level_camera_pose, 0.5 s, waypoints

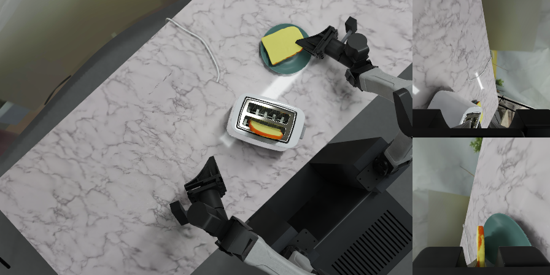R 301 1250 390, -73 31 61, 37 93 -3, 8. L 10 1047 -11, -29 56 78, -22 -83 52, 32. Camera 1320, -1 100 6, 100 1 0
R575813348427531561537593497008 L502762247471556578478417552032

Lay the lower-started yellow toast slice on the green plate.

R576812348427530562536593498000
